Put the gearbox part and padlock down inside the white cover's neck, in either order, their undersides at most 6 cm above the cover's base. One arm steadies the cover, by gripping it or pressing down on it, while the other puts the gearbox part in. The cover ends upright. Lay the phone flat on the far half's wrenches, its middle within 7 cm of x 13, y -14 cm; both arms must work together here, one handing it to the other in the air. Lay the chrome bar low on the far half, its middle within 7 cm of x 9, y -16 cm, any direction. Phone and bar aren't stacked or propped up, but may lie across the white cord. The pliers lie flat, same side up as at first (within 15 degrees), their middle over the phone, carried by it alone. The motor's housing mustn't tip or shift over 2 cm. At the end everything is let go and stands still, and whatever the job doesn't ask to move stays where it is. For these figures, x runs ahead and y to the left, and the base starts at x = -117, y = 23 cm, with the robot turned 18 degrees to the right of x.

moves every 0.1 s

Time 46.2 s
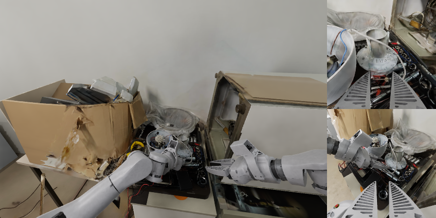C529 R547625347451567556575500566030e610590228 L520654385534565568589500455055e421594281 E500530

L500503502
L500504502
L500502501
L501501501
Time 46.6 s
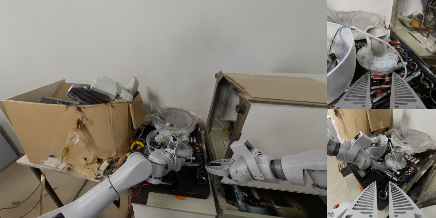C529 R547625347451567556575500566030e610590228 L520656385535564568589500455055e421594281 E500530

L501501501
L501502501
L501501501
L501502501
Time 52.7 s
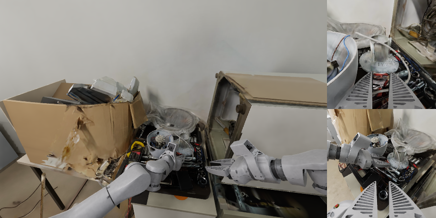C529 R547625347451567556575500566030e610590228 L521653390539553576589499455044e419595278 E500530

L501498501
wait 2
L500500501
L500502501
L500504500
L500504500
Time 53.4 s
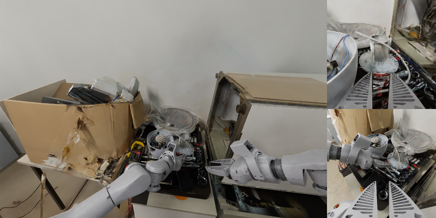C529 R547625347451567556575500566030e610590228 L522653390539553576589499455044e419595278 E500530

L499504500501500500490
L499503500
L499504500
L499505501
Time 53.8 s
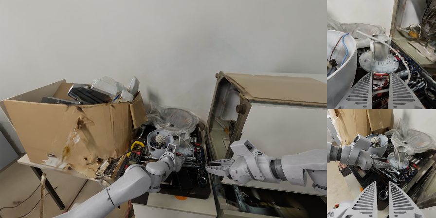C529 R547625347451567556575500566030e610590228 L522654390539552576589499455044e419595278 E500530

L499505501
L499504501
L499503501
L500504501
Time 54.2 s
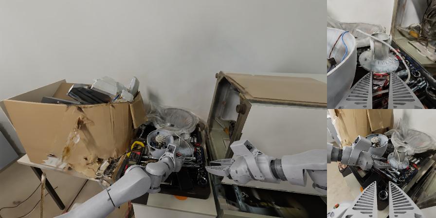C529 R547625347451567556575500566030e610590228 L522655390539552576589499455044e419595278 E500530

L500503500
L500502501
L500502502
L500502502
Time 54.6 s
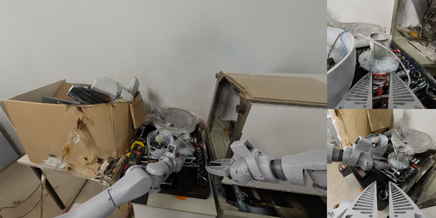C529 R547625347451567556575500566030e610590228 L522655391539552576589499455044e420595278 E500530

L499503502
L499502501
L499502501
L499502500
L499502500
L499502500
L499502500
L499502500
L499502500
L499502500
hold
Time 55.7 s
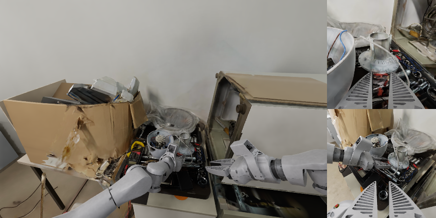C529 R547625347451567556575500566030e610590228 L522656391539552576589499455044e420595278 E500530

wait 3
L499499498
L498497496
L499493494
L499491493
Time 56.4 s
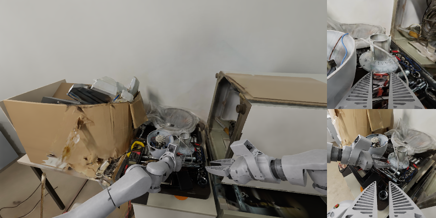C529 R547625347451567556575500566030e610590228 L522653390539551576589500455044e419595278 E500530

L499483491498500501490
L499478489496500502490
L494473481495500503490
L490470473494499503490
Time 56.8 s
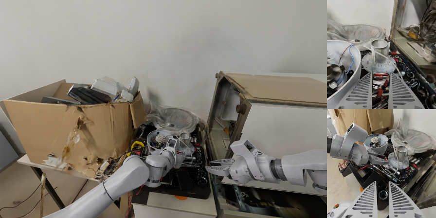C529 R547625347451567556575500566030e610590228 L520644385536557574590500456044e418595277 E500530

L480475462491499504490
L473480456489499505490
L462486462492498504490e497512473
L456491469495497502490e488508468
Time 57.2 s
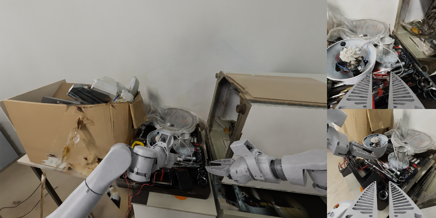C529 R547625347451567556575500566030e610590228 L506635372530567568592500460044e415597271 E500530

L450501477496497501490
L444504487498497501490
L442507495499496501490
L444509500500496500490
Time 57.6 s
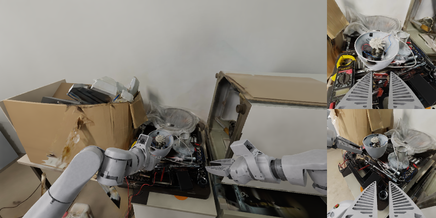C529 R547625347451567556575500566030e610590228 L484635369526568569594499465044e403593259 E500530

L445510509502495499490e458469475
L445511515503495500490e463468478
L448513526504494500490
L455515533504494499490
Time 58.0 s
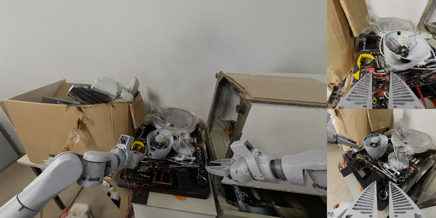C529 R547625347451567556575500566030e610590228 L464639378522564574596500472044e392584253 E500530

L469514543504494498490
L479511551503494499490
L494506558503495499490
L502501562503495498490
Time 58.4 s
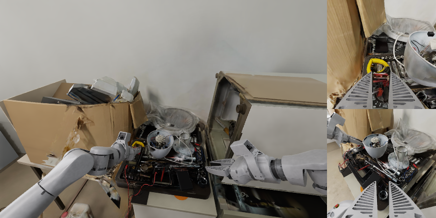C528 R547625347451567556575500566030e610590228 L457646397516562577598501479044e396585262 E500530

L510500563503496498490e529509544
L513499563504498498490e530505544
L516500558504499498490
L513501556504499498490
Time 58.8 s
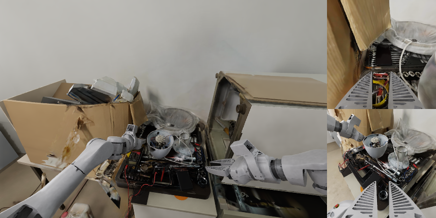C528 R547625347451567556575500566030e610590228 L461649419514559579598501482044e407586279 E500530

L513500553505499498490
L512499551506499498490
L512499544505500498490
L512498539504500498490
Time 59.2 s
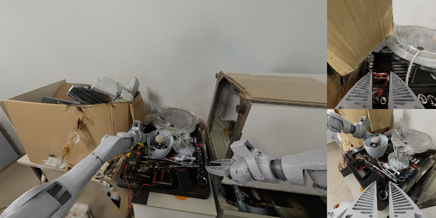C528 R547625347451567556575500566030e610590228 L465652437515554583598500482044e417583291 E500530

L511498537503500498490
L512498536503500499490
L509500527504500499490
L507501518504500498490
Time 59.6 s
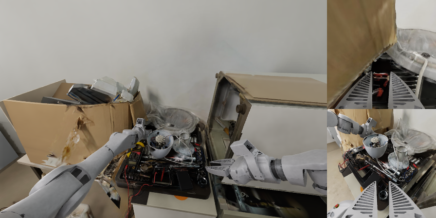C528 R547625347451567556575500566030e610590228 L468653448515551585598500482044e426579301 E500530

L503502508
L502499504
L502497502
L502497501
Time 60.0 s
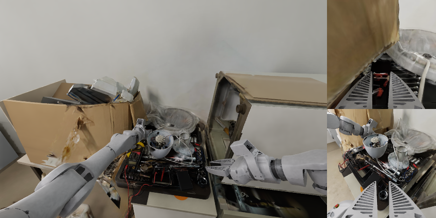C528 R547625347451567556575500566030e610590228 L468654449515550585598499482044e428578302 E500530

L502498501
L501498500
hold
hold
hold
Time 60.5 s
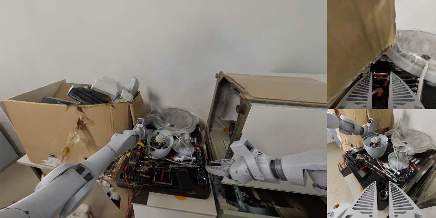C528 R547625347451567556575500566030e610590228 L469653450516550585598499482044e428578302 E500530

hold
hold
hold
hold
L500500501500500500514
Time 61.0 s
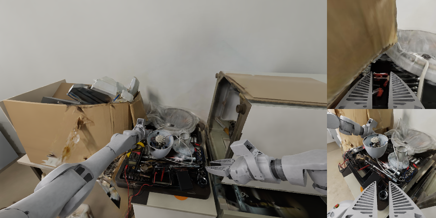C528 R547625347451567556575500566030e610590228 L469654449516550585598499482044e427578302 E500530

L500500501500500500514
L501499501500500500513
L503498501
L502498501
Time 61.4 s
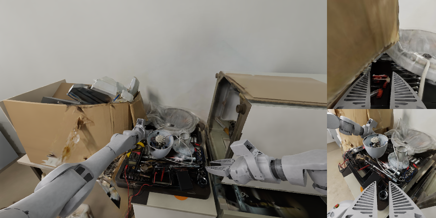C528 R547625347451567556575500566030e611590231 L468654449516550585598499482055e427578301 E500530

L502498501
L502498501
R483505507494494493495 L498493489499500500500
R466510515488488486495 L494489478497500501500
R466504530488485481492e518453637 L488493463495500502495
R470501540488485478495e511428645 L485494455494500502495
